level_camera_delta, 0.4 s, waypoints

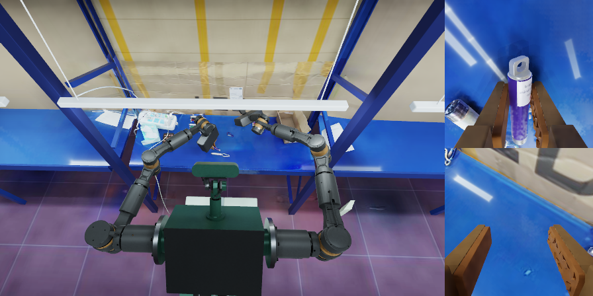R 89 1109 911, -37 71 60, 85 0 53, 35. L -75 1201 764, 21 98 5, 50 -15 85, 12. Camera 1219, -1 85 53, 100 2 0

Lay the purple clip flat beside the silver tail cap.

R500500500500500500499 L500503500501500500488
